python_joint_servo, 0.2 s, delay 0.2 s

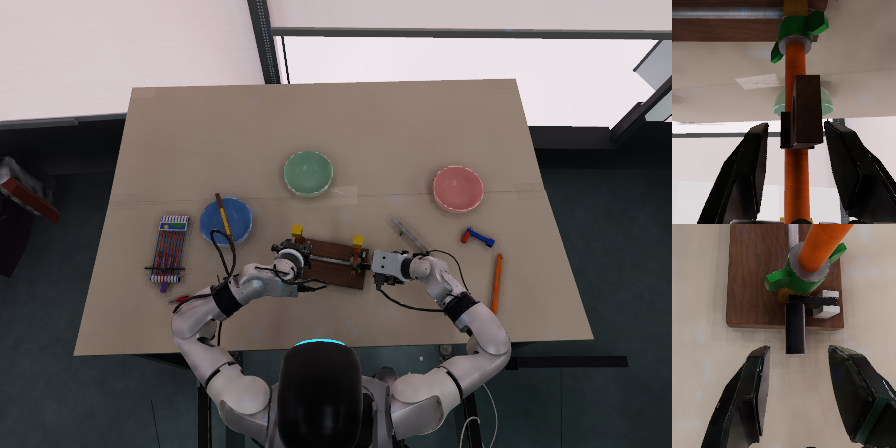R joints -56 -65 54 -1 32 20 39, 317 -115 53, 27 58 -77, 96 -19 20, 37. L joints -75 57 -53 -16 57 -37 -65, 351 70 133, 70 -14 -70, 19 98 0, 36. Camera -1 -8 1077, 39 -1 -92, -1 -100 0
right.servo_j([-0.971, -1.136, 0.935, -0.014, 0.565, 0.349, 0.681])
right.gripper.move(0.037)
left.servo_j([-1.316, 0.992, -0.920, -0.272, 0.987, -0.638, -1.139])
left.gripper.move(0.036)

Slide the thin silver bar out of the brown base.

right.servo_j([-0.985, -1.073, 0.958, 0.052, 0.541, 0.344, 0.693])
left.gripper.move(0.038)
